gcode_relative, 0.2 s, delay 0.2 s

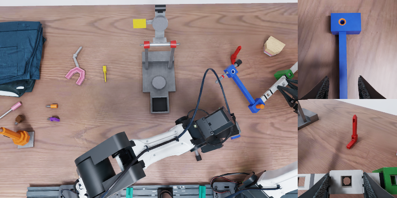R 338 -395 123, 71 63 -33, 65 -76 -3, 34. L 186 -165 59, 14 -50 -85, -97 -25 -1, 31. Camera 22 55 891, 33 0 -94, -1 -100 0

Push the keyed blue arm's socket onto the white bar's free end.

T1 G91 G1 X0.2 Y0.3 Z1.3 A-0.4 B-0.3 C0.0 S0.0
T2 G91 G1 X-0.1 Y-0.5 Z0.0 A0.0 B0.0 C0.0 S30.7
